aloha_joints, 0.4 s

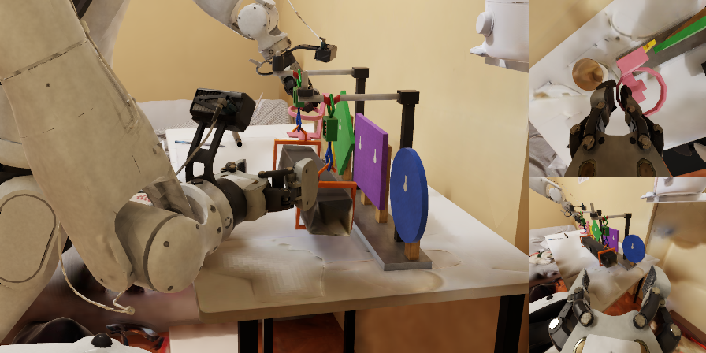R joints 19 -6 -77 -89 -43 -16 -77, 313 -346 215, 63 77 7, 77 -63 2, 100. L joints 4 -17 17 -87 10 -7 -28, 484 429 146, 50 -15 -85, -41 -91 -8, 8. Camera 215 -1115 445, 10 95 -29, 99 -10 0
[0.067, -0.294, 0.299, -1.520, 0.178, -0.127, -0.486, 0.06, 0.329, -0.098, -1.340, -1.550, -0.758, -0.287, -1.342, 0.83]

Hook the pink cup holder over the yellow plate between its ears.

[0.088, -0.319, 0.303, -1.501, 0.188, -0.142, -0.432, 0.02, 0.329, -0.098, -1.340, -1.550, -0.758, -0.287, -1.342, 0.83]
